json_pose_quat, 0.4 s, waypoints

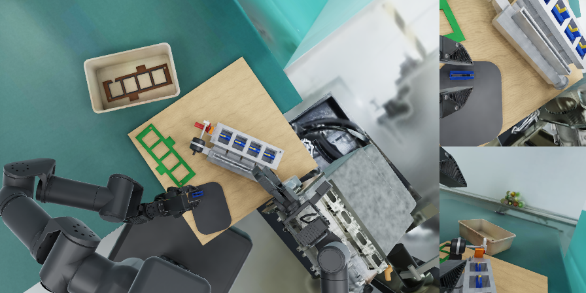R 413 -60 264, 33 92 -23, 17 -30 -94, 100. L 225 58 82, 44 -46 -77, -71 -70 1, 35. Camera 356 33 1532, 4 3 -100, 50 -87 0
{"right": {"position": [0.413, -0.060, 0.264], "rotation": [0.592, -0.784, 0.032, -0.185], "gripper": 0.100}, "left": {"position": [0.225, 0.058, 0.082], "rotation": [0.135, 0.869, -0.361, 0.311], "gripper": 0.035}}

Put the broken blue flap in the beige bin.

{"left": {"position": [0.226, 0.058, 0.048], "rotation": [0.133, 0.869, -0.359, 0.313], "gripper": 0.036}}
